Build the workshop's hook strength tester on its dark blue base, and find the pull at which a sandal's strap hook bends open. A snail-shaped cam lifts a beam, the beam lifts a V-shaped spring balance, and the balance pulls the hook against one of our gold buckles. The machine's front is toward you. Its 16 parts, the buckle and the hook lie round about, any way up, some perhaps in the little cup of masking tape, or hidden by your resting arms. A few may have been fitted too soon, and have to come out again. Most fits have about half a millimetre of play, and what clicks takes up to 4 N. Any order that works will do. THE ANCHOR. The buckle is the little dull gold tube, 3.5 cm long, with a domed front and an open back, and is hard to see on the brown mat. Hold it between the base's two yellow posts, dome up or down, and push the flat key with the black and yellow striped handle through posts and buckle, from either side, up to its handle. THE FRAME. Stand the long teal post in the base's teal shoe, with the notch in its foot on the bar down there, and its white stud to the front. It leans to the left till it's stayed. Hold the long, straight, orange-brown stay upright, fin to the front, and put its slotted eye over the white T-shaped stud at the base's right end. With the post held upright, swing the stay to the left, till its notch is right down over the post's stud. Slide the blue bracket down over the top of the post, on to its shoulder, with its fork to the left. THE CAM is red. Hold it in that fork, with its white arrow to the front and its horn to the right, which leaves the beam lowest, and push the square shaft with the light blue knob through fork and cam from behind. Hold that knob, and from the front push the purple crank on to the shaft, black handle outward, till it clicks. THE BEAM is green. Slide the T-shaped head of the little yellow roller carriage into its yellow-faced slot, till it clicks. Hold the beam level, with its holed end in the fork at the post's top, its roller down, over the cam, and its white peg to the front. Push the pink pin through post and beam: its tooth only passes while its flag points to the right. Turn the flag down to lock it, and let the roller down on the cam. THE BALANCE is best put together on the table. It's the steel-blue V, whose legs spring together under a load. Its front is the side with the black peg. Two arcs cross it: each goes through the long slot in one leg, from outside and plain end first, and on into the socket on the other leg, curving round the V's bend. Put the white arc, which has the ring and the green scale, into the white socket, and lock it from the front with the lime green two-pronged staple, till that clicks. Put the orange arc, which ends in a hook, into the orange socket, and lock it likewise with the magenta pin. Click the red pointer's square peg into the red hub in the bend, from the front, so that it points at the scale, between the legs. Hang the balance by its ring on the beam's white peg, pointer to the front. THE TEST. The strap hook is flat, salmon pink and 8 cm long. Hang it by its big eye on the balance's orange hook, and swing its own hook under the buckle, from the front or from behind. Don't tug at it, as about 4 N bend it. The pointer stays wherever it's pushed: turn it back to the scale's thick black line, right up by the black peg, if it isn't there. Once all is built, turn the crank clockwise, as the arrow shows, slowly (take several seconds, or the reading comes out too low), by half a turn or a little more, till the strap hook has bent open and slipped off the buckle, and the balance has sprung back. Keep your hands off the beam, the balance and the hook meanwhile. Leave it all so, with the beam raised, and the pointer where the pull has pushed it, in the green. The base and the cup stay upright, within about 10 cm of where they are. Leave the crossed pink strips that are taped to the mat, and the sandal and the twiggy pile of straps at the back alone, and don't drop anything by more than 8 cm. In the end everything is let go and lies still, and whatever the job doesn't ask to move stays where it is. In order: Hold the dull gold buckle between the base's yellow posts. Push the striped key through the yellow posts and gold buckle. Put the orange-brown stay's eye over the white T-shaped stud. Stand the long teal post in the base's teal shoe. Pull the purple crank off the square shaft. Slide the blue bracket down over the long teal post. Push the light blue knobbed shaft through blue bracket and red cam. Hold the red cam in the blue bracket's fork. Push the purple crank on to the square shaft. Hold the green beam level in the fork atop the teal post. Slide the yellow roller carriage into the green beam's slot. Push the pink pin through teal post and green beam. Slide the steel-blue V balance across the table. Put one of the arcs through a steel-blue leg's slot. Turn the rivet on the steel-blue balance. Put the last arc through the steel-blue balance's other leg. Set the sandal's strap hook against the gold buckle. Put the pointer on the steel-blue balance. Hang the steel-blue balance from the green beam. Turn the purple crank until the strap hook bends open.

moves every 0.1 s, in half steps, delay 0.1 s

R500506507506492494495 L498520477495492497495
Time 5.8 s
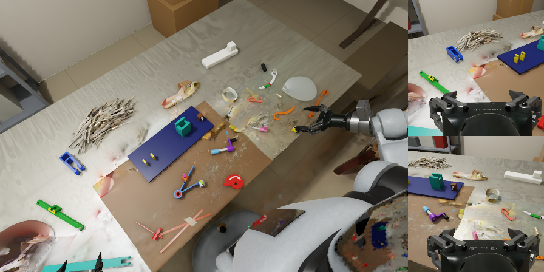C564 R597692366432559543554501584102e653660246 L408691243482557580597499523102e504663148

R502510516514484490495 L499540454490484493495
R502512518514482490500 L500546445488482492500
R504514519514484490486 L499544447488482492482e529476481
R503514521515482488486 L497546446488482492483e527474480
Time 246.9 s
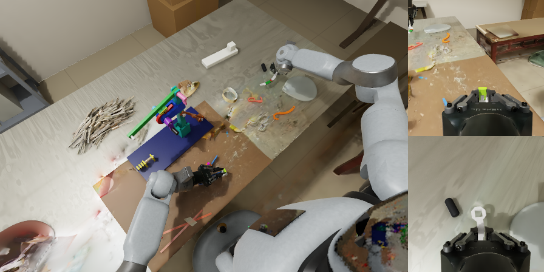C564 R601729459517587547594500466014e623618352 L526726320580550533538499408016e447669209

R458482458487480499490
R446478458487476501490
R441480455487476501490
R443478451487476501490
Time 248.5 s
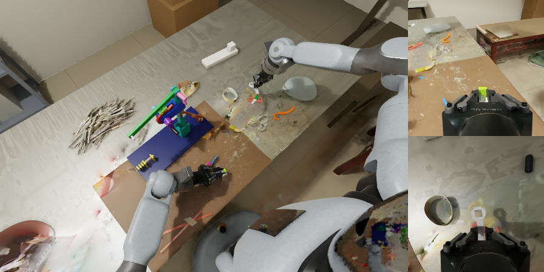C564 R565716424491597521596503529014e630602351 L526726320580550533538499408016e447669209

R454486456496474502490
R453488455495474504490
R448490448494472506490e471454505
R455490455498474503490
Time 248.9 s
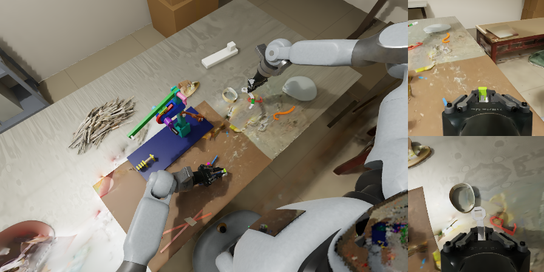C564 R555714415484598515588507546014e625593353 L526726320580550533538499408016e447669209

R455492455498474503490
R448494448497472505490
R452494452497474505490e473474504
R452496452497474505490e469470504
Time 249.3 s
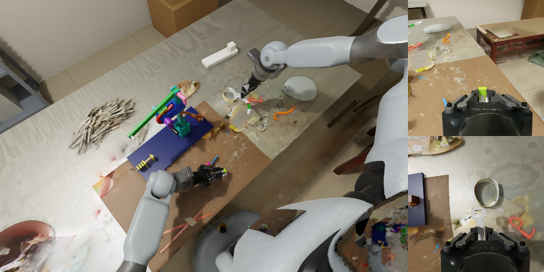C564 R546713406479597510578511562014e621588353 L526726320580550533538499408016e447669209

R452498450498470506490
R455498455498474506490
R457500453498476506490
R448500448500472507490e459474505
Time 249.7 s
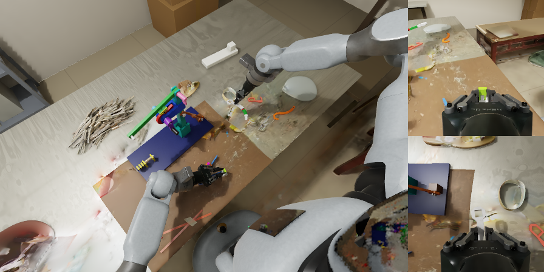C564 R538713398474596505565514575014e617585354 L526726320580550533538499408016e447669209

R453502451498476506490e452468505
R459504452501474503490
R456506450501470506490
R456504450501474506490
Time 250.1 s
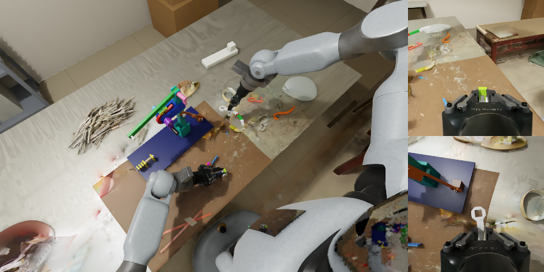C564 R528713389469595500549516586014e609581355 L526726320580550533538499408016e447669209

R458508451501476506490e457486503
R450508444500470507490e450486504
R462508452501474503490
R460510455502476504490
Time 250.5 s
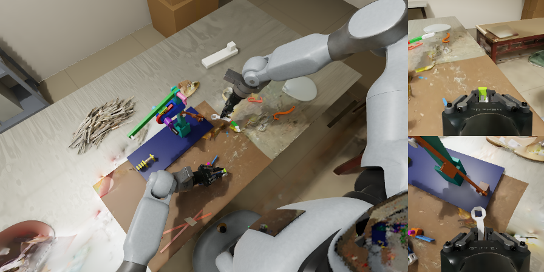C564 R519714379466594495531517594014e602580356 L526726320580550533538499408016e447669209

R454514446503470507490
R459510450500476507490
R460512451501476506490
R455516445503470507490
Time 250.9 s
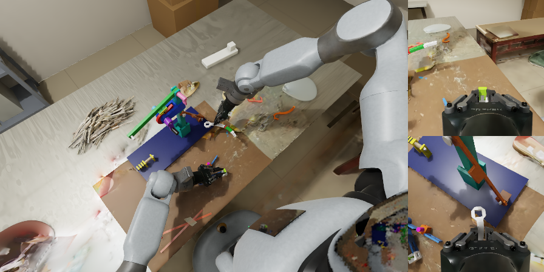C564 R512716372463593491514515598014e596581357 L526726320580550533538499408016e447669209

R458514447501474506490
R460516451501476506490
R455518447505472508490
R459514452503476507490
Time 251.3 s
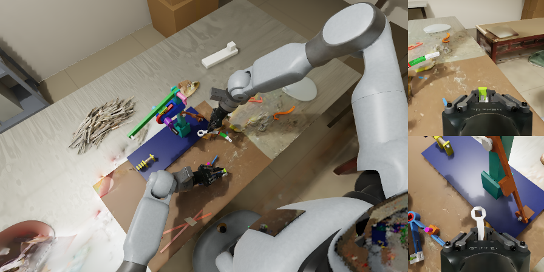C564 R503719362461591487495512599014e590583357 L526726320580550533538499408016e447669209

R462516452503476507490e479526503
R455520447503472507490e475532503
R459516452501476506490
R458516454503476507490
